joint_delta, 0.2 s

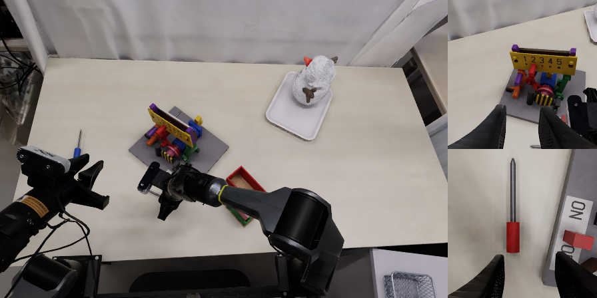R joints 61 114 -71 -3 37 -3, 214 63 66, 16 21 -96, 91 -41 7, 40. L joints -27 35 -39 1 40 -2, 206 207 307, 78 -33 -53, -40 -92 -2, 26. Camera -3 0 859, 41 -11 -91, -2 -99 11

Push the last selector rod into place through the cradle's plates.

R504512478513528507499 L500500500500500502501
